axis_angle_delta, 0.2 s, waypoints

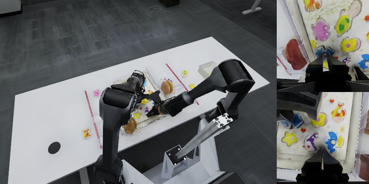R 199 -31 24, 35 3 -93, 12 -99 1, 0. L 282 69 33, 0 13 -99, -18 -98 -13, 11. Camera -97 217 748, 52 -24 -82, -43 -90 0

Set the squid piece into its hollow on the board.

right position: -0.1 0.0 -0.3; rotation: -0.37 0.89 -0.27 1.0
left position: -0.2 0.2 -0.8; rotation: 0.63 0.77 -0.12 0.5; gripper: 0.0
